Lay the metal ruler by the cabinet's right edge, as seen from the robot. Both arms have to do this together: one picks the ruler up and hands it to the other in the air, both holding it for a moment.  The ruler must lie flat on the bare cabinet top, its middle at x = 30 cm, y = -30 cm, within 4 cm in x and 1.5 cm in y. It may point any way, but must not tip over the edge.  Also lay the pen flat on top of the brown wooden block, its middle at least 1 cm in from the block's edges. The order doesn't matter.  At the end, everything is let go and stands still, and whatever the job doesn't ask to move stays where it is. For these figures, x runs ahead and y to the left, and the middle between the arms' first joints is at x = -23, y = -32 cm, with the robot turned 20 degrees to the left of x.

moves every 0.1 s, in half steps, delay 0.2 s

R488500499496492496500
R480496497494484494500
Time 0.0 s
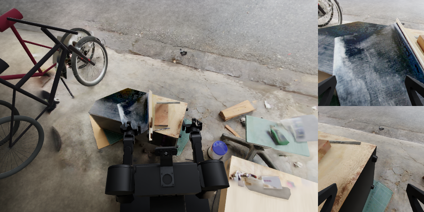C559 R559789393494537593600498507099e578787274 L448788388498534594600499503099e442787267

R460490496491468485486
R448486495487458479486
R436470503491450478482
R431456512495448478490
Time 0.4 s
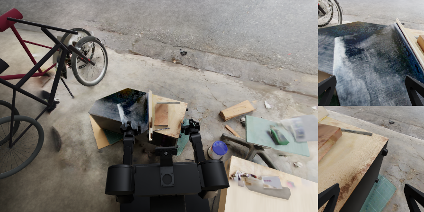C559 R551794389479550584596492528084e584785277 L448788388498534594600499503099e442787267

R433456516493448478485
R431462512491448478490
R433470512491448478485
R435480513489450477491
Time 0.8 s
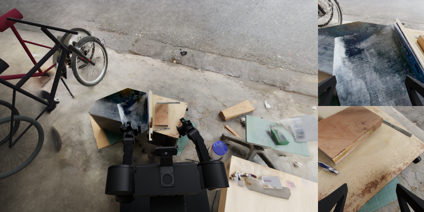C559 R536791387457563565575485564064e593781290 L448788388498534594600499503099e442787267

R439488513489450475487
R435488513487448475492
R439494515487450475489
R437496517487452475493
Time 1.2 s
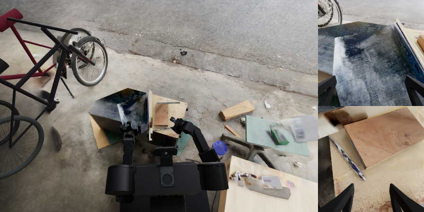C559 R521791384447577537542485590046e595775309 L448788388498534594600499503099e442787267

R435502513485452475491
R423500510487448479494
R431498512489456481493e458424618
R445500515489464481500e462416608
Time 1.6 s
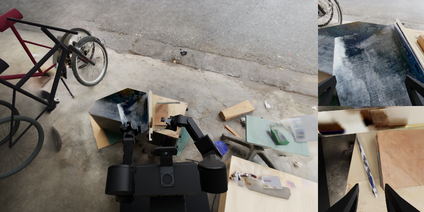C559 R509794381452588508503493600033e590766330 L448788388498534594600499503099e442787267

R471498518495474482500
R477494519499484488500
R483490511500492496500e486466533
R489484515e499470526
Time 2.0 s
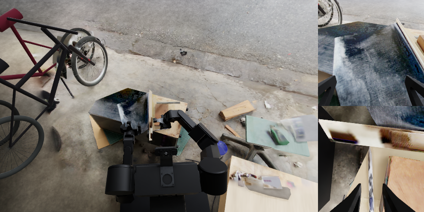C559 R502796381461592492483502599030e584756344 L448788388498534594600499503099e442787267

R501480522506498496500
R507480522506502498500
R507482520506502498500
R505482518
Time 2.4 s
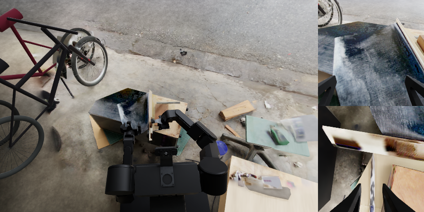C559 R499797380461591490481503598030e582754347 L448788388498534594600499503099e442787267

R503484516
R501490510
R502496504
hold
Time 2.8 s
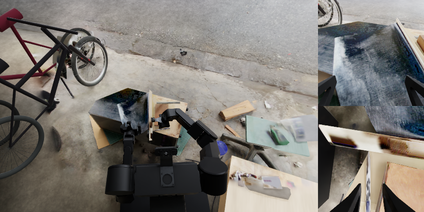C559 R500795383461592492482501598030e583753347 L448788388498534594600499503099e442787267

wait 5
R494502494508500498495
R491506489516500497495
R481510473520498501493
R480522461518500501500e511522479
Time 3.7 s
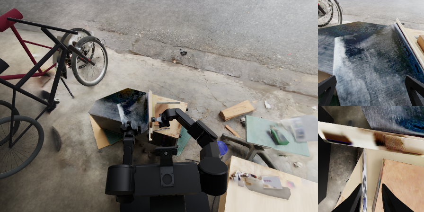C559 R500794385464593501483493598025e583753348 L448788388498534594600499503099e442787267

R485550451e509526476
R499580448494494498500
R500580458488498499500
R502586454484500499500
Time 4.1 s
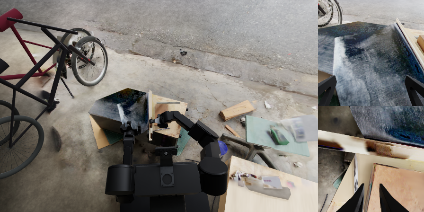C559 R497793386463592515483478596021e584753347 L448788388498534594600499503099e442787267

R502574456486502499500
R500564454486500497500
R496558454486500499500
R496556456486500499500
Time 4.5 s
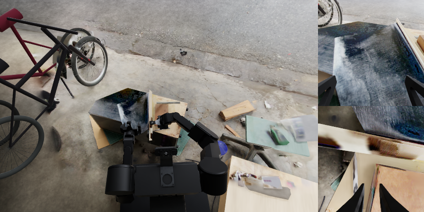C559 R498799386464592514483479596021e584754346 L448788388498534594600499503099e442787267

R498556456486500499500
R498560456486500499500
R498560454486500499500
R500560454486500497500
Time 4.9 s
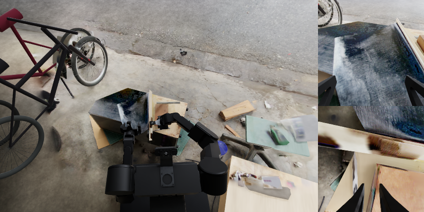C559 R498799386463592514483478596021e584754346 L448788388498534594600499503099e442787267

R500560454486500497500
R500560454484502497500
R501560452484502497500
R501558452484500497500
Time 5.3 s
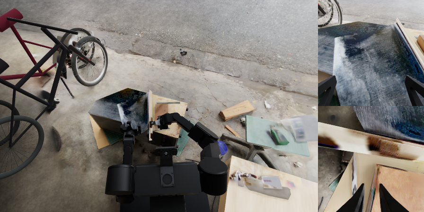C559 R498799386463592515483477596021e584754346 L448788388498534594600499503099e442787267

R501558452484500497500
R499558452484502497500
R499558452484502497500
R501560452484500499500
R501560452484500499500
R501560452484502497500
R503560452484502497500
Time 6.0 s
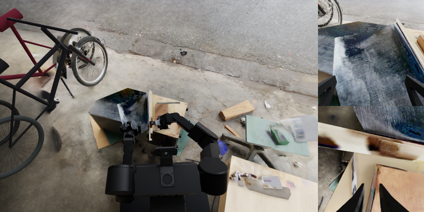C559 R498799386463592515483478596021e584754346 L448788388498534594600499503099e442787267

R501560452484500497500
R500500500500500500500
R500500500
hold
R500504496
R500504496
R498504496
R498504496
R496504494
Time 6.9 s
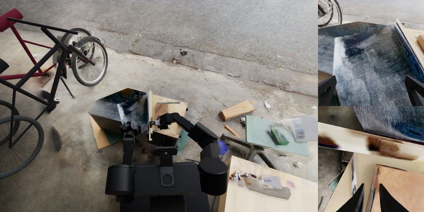C559 R498799387463592515482477596021e584754346 L448788388498534594600499503099e442787267

R496504494
R496504492
R496506492
R496506492
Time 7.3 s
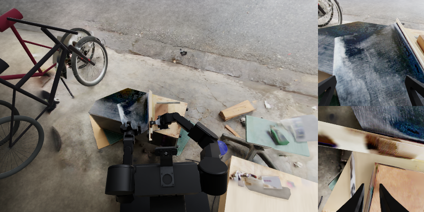C559 R498799387463592516483477596021e584754346 L448788388498534594600499503099e442787267

R496506492
R498504494
R498504494
R496494494492498500493
R496484492486500499493
R499484490492502500504
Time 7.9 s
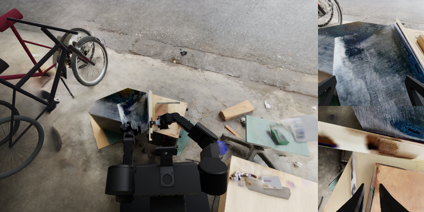C559 R498799385463592512482480596018e584755346 L448788388498534594600499503099e442787267

R501484486498502500507
R501490480
R501498474
R505500484
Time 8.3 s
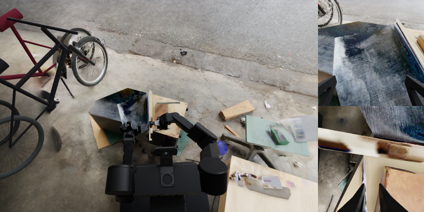C559 R496798380463593507483486597020e583756345 L448788388498534594600499503099e442787267

R508496498
R512494509
R512494509
R512494509
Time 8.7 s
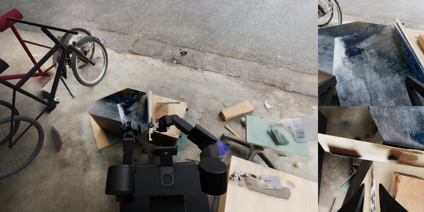C559 R496799378463593506482486597020e583757344 L448788388498534594600499503099e442787267

R512494509
R510494509
R506494506
R502494506
R502494506
R502496506
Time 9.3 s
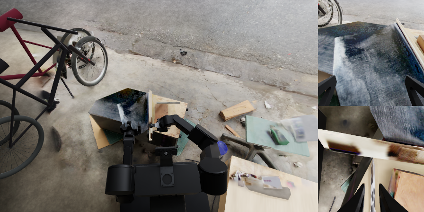C559 R497799379463593507483486597020e584757344 L448788388498534594600499503099e442787267

R502496506
R500496506
R500496504
R500496504
R500496504e502490508
R500496504
R502496504
R496492504
R496490506
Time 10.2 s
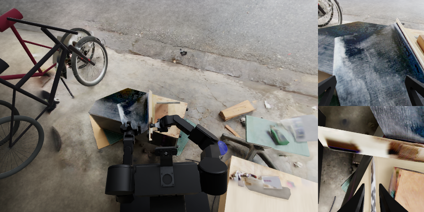C559 R498799379463593507484486598020e585756344 L448788388498534594600499503099e442787267

R496490506
R498492506
R498496504
hold
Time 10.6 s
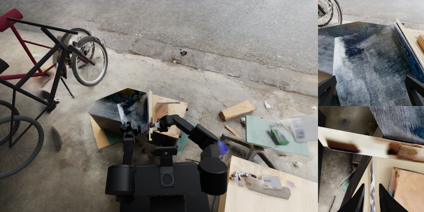C559 R497798379463593508483485597020e585756344 L448788388498534594600499503099e442787267

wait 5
R500514504
R499526510502498498500
R503536510
R504536506
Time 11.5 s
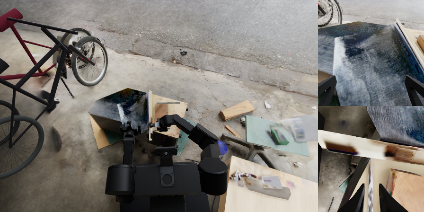C559 R497800380463592509482483597020e584756345 L448788388498534594600499503099e442787267

R498524502
R496518496
R494516494
R496518494
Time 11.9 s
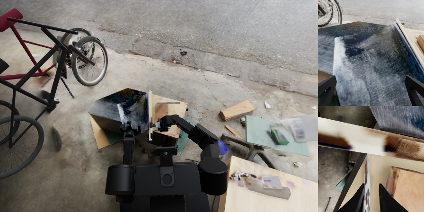C559 R498803382464593509483483597020e584756345 L448788388498534594600499503099e442787267

R496518492
R496518492
R495518490
R497516490
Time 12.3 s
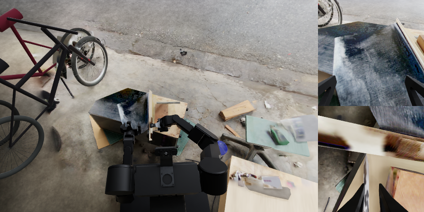C559 R498804382463593510483483597020e584756345 L448788388498534594600499503099e442787267

R497514490
R497514490
R497514490
R497514490
R497512490
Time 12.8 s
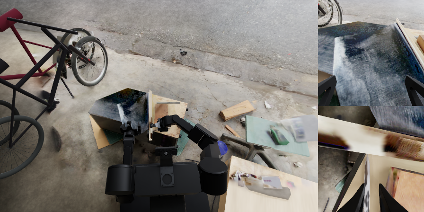C559 R498805382464593510483483597020e584756345 L448788388498534594600499503099e442787267

R499512490
R501512490
R500508492
R500508492
R498508492
R500508492
R500508492
R500508492
R500508492
R500506492
R500504494
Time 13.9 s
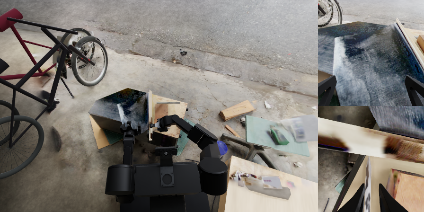C559 R497805382464593509482483597020e583756345 L448788388498534594600499503099e442787267

hold
hold
hold
R500500500500500500480
R500500500500500500480
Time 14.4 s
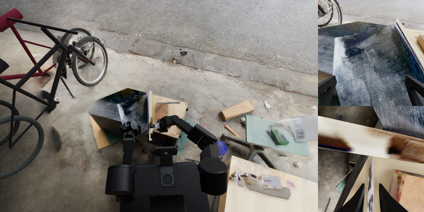C559 R497806382464593509482484597020e583756344 L448788388498534594600499503099e442787267

R500500500500500500492
R500500500500500500493
R500500500500500500493
hold
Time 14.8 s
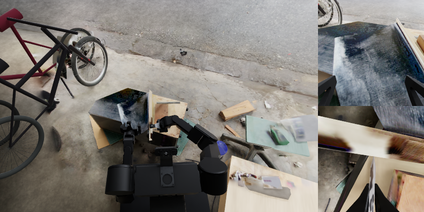C559 R497806382464593509482484597007e583756344 L448788388498534594600499503099e442787267

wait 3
R502488500
R504478500
R504460504
R502442506
R503412516506502502493
R507388528508504502493
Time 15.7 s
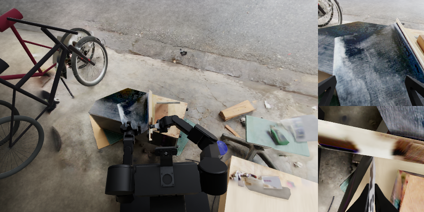C559 R497803378465594505481488597007e583756345 L448788388498534594600499503099e442787267

R507400550510514505493
R508414577514526505493e516444539
R511436597510544503493e510452535
R516454605508552498493
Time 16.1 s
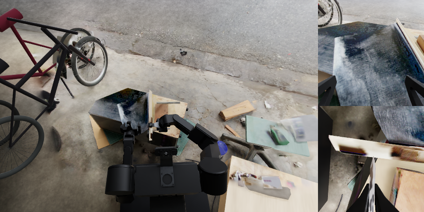C559 R496793379463593505493492599007e584755345 L448788388498534594600499503099e442787267

R510466605504560502493
R506470604502564504493
R501476594500562506493e471482524
R503484590496562506493e467478526
